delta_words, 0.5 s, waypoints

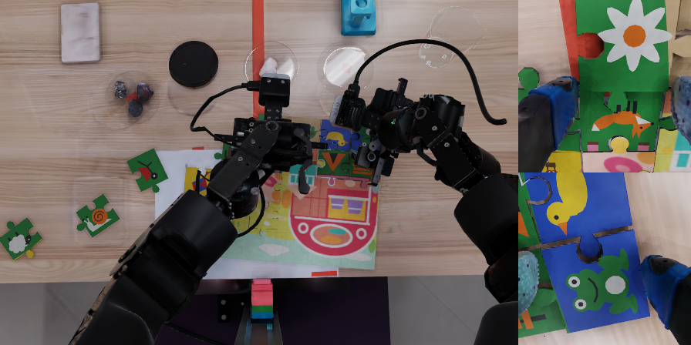R 164 832 155, -30 95 10, 30 -1 95, 52. L 18 831 148, 2 98 20, 100 0 -9, 46. Camera 848, 0 99 11, 100 0 0

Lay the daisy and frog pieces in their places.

R right 0 tipaway 0 open 15 L right 0 tipaway 0 open 15
